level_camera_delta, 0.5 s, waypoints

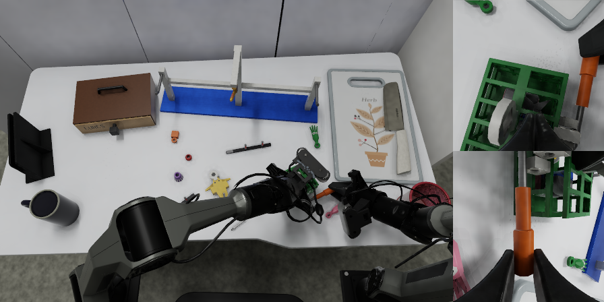R 243 804 236, -56 67 49, -31 -71 63, 14. L 146 780 238, 39 87 31, 63 0 -78, 0. Camera 844, -4 92 40, 100 4 0

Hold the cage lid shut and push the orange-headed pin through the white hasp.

R497499499500501503486 L486528493497500509500
